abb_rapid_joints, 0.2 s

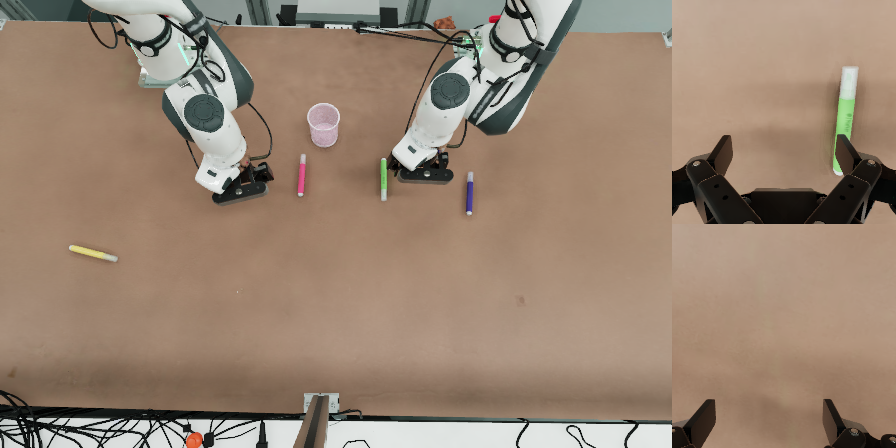R joints 24 22 10 -125 -7 146 23, 452 -213 63, -2 0 -100, 27 -96 0, 89. L joints -23 16 -12 -136 5 150 -38, 401 233 68, -2 1 -100, -4 -100 -1, 89. Camera 840 26 932, -32 0 -95, -1 100 0
T_ROB_R: MoveAbsJ [24.2,22.4,10.1,-125.3,-6.8,145.7,22.8], vmax, fine, tool0;
T_ROB_R: g_MoveTo 88.6;
T_ROB_L: MoveAbsJ [-22.7,15.8,-11.9,-136.3,5.3,149.6,-38.2], vmax, fine, tool0;
T_ROB_L: g_MoveTo 88.6;

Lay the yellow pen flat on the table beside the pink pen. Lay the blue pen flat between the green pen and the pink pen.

T_ROB_R: MoveAbsJ [19.5,18.4,10.1,-130.1,-7.2,147.3,12.3], vmax, fine, tool0;
T_ROB_L: MoveAbsJ [-20.8,12.4,-11.6,-140.4,4.9,151.8,-34.9], vmax, fine, tool0;
